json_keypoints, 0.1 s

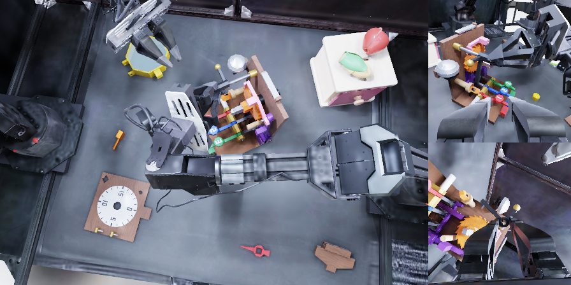R 107 20 189, 88 -28 -37, 45 28 85, 15. L 158 115 203, -54 -75 -38, -83 53 14, 17. Camera -128 -18 718, 23 4 -97, 13 -99 -1
{"right": {"points": [0.6, 54.0, 234.0, 98.6, 15.0, 174.1, 114.5, 24.8, 204.2]}, "left": {"points": [223.0, 204.3, 249.3, 142.1, 124.6, 206.1, 173.1, 104.7, 200.8]}}

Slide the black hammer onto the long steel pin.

{"right": {"points": [2.2, 49.8, 232.0, 103.9, 12.9, 179.1, 112.8, 18.5, 196.1]}, "left": {"points": [222.9, 204.1, 249.1, 141.6, 124.7, 205.9, 173.4, 104.3, 200.5]}}
